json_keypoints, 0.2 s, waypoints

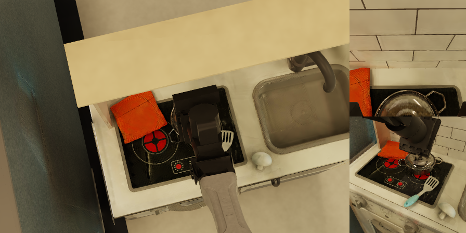R 429 -16 55, 73 0 -68, 0 -100 0, 39. Camera 191 89 1438, 18 -4 -98, -24 -97 0
{"arm": {"points": [340.5, -15.9, 136.2, 428.7, 13.1, 54.6, 428.4, -45.7, 54.6]}}

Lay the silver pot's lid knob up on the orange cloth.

{"arm": {"points": [339.0, -14.7, 134.7, 427.1, 14.7, 53.1, 426.9, -45.1, 53.2]}}
